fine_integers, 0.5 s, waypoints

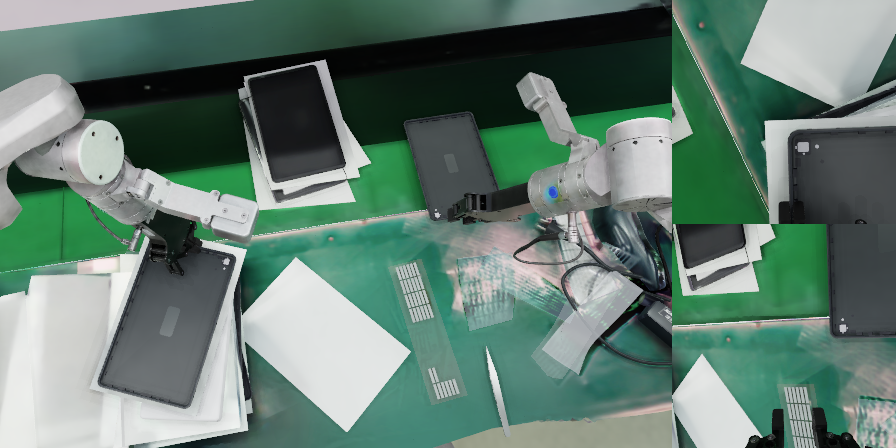R 454 -116 128, 11 52 -84, 18 -85 -50, 20. L 368 241 127, 2 -24 -97, -99 12 -5, 2. Camera 123 19 852, 38 5 -92, 12 -99 0
45427,-11598,12841,-25833,-1943,-2037,2050,36841,24136,12705,19730,-22319,2884,157

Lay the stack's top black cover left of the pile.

45327,-11690,12767,-25844,-1936,-1986,2072,36971,24124,14207,19741,-22345,2982,0
